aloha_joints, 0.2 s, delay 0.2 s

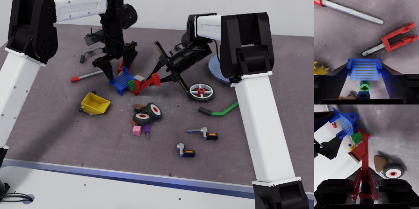R joints 21 143 122 -76 -60 30, 372 9 79, -39 79 -48, -41 -61 -67, 14. L joints -22 139 128 -77 -1 -78, 446 129 43, 1 0 -100, 84 -55 0, 66. Camera -250 -122 550, 74 13 -66, 17 -99 -1
[-0.378, 2.431, 2.229, -1.346, -0.023, -1.360, 0.75, 0.369, 2.492, 2.123, -1.334, -1.051, 0.529, 0.16]

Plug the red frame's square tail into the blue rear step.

[-0.378, 2.426, 2.221, -1.337, -0.025, -1.359, 0.92, 0.369, 2.489, 2.120, -1.334, -1.050, 0.529, 0.32]
